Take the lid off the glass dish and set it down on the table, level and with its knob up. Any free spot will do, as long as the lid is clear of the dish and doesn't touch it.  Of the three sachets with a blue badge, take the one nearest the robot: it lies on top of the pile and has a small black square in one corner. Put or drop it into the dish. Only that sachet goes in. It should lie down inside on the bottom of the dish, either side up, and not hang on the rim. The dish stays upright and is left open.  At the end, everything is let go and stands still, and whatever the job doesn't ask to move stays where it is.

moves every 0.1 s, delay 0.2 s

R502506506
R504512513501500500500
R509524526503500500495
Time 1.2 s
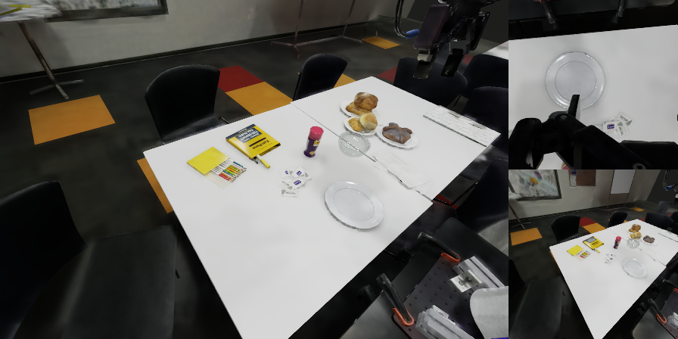C546 R585547351503596474411491456089e647471270

R513534537504500501495
R519546548505499500491
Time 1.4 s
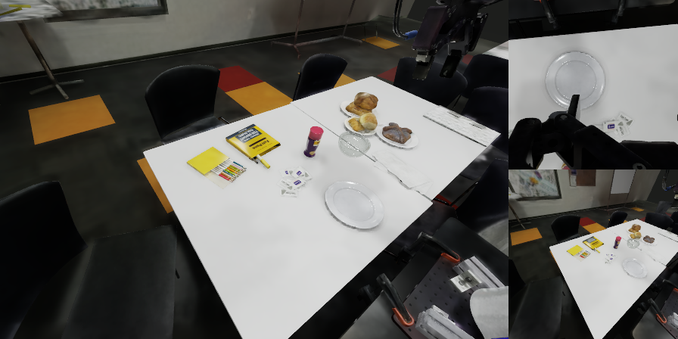C546 R585548352503597474411491456089e647471270

R522552555505499500500
R523556559505499500492
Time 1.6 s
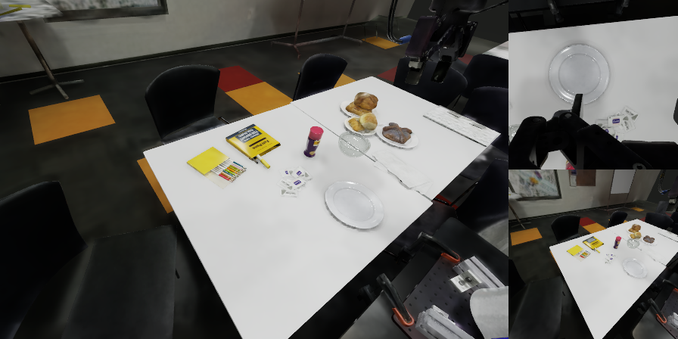C546 R586552358502597476410491456084e646471273

R523557560506499500500
R523557561506498500492
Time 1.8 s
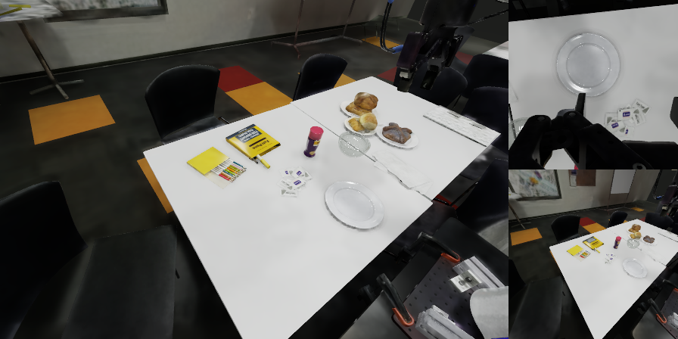C546 R589560365502598479410492457079e644471277

R523556560506498500495
R522555560506498500492
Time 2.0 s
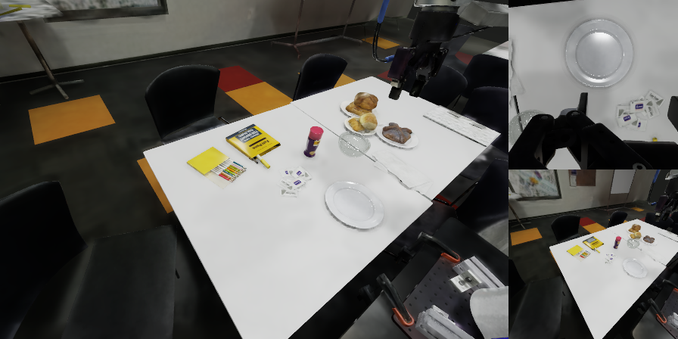C546 R592568374501598481410493457075e641471282

R522554561506498500500
R522553563506498500492
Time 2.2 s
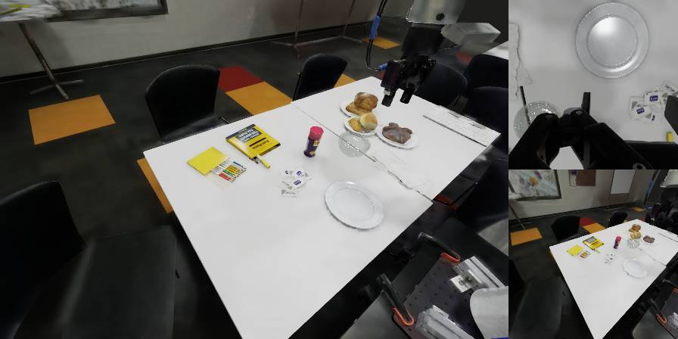C546 R595577382501599484410494457071e638472288

R521553564506498500495
R520553565506499500492
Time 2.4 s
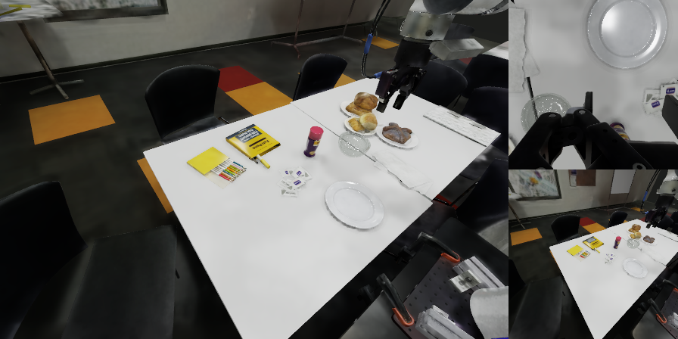C546 R599585390501599487410495457067e635474294

R518554566506499500500
R517554565505499501492
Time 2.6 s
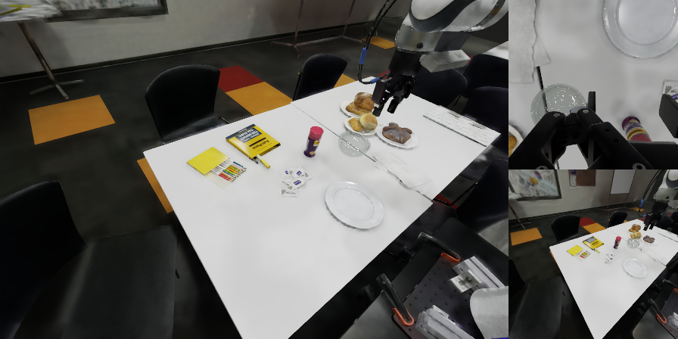C546 R602593398501600490410497456062e632476301

R516554565505499502495
R515548560505499502493
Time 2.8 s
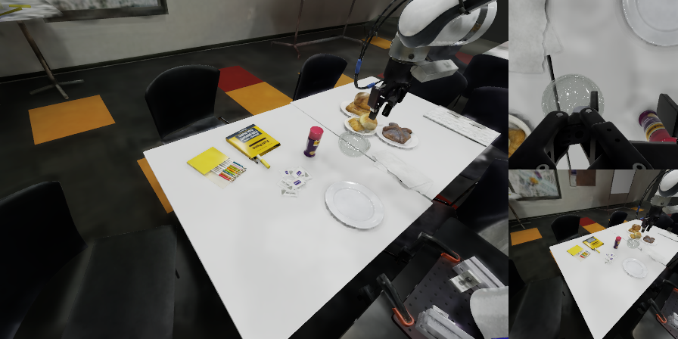C546 R605601407502600493410499456058e629479308

R514543555505499502500
R509532543504499501500
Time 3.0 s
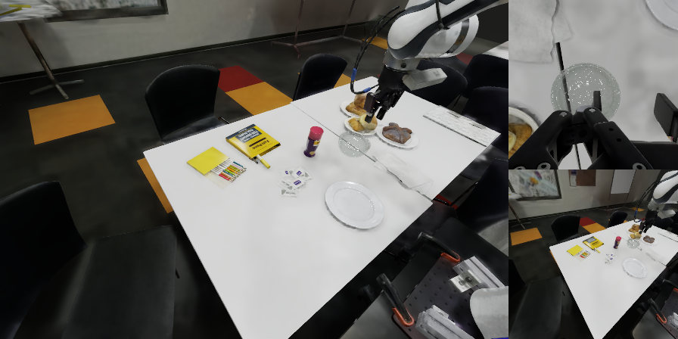C546 R608608415501600496410499456054e627484316

R505522534503499501500
R501511522
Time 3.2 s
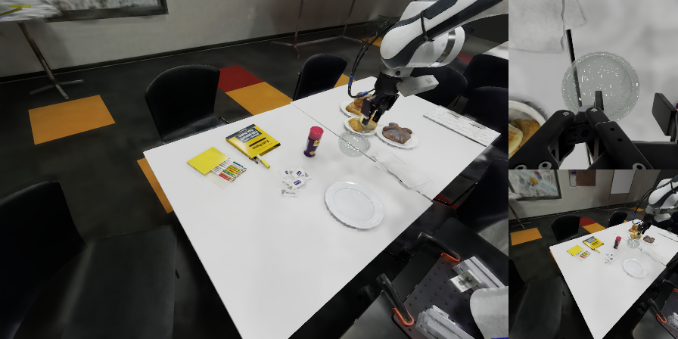C546 R611615422501600498410500456051e626488322

R499504515
R498500510
